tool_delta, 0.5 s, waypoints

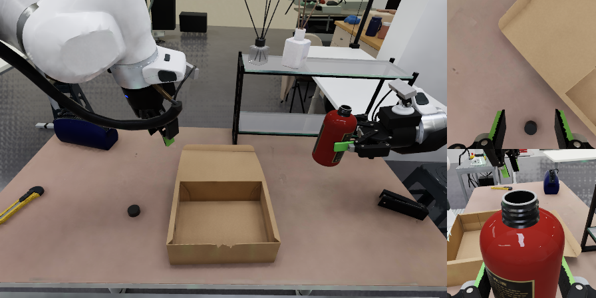R 279 334 477, -97 23 8, 9 1 100, 70. L -136 344 475, 8 97 24, 77 9 -64, 56. Camera 554, 3 62 78, 100 -4 0

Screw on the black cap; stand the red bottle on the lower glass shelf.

R500500500500500500460 L374488564488472506499
